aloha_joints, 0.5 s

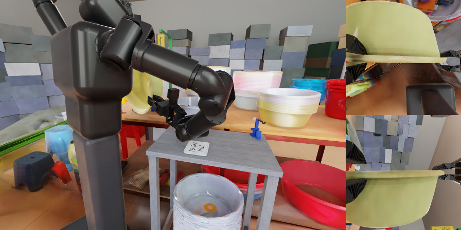R joints -59 -52 111 -104 -46 -55 14, 292 22 189, 6 96 28, 99 -8 8, 25. L joints -22 159 17 -127 79 21 -72, 292 206 422, 9 0 -100, -99 9 -9, 11. Camera -275 -706 360, 68 68 -28, 71 -71 0
[-0.392, 2.768, 0.300, -2.208, 1.385, 0.368, -1.254, 0.12, -1.022, -0.902, 1.940, -1.809, -0.805, -0.954, 0.241, 0.26]

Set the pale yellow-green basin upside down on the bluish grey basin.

[-0.392, 2.768, 0.300, -2.208, 1.385, 0.368, -1.254, 0.00, -1.032, -0.878, 1.931, -1.816, -0.803, -0.928, 0.217, 0.24]
